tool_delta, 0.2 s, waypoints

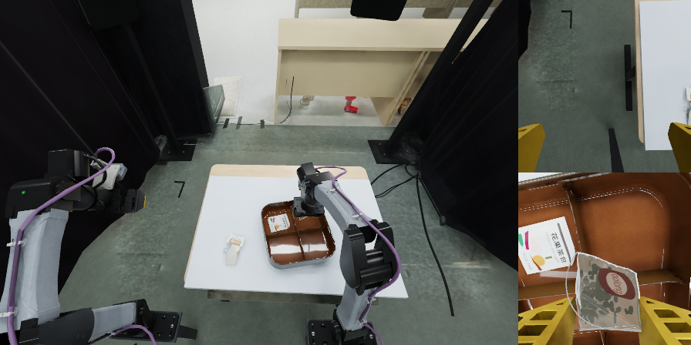R 163 756 405, -2 99 10, 100 2 0, 41. L -407 544 342, 4 87 49, 100 -1 -5, 93. Camera 870, -1 78 63, 100 2 0

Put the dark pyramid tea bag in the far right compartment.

R516524541499508485497 L500500500
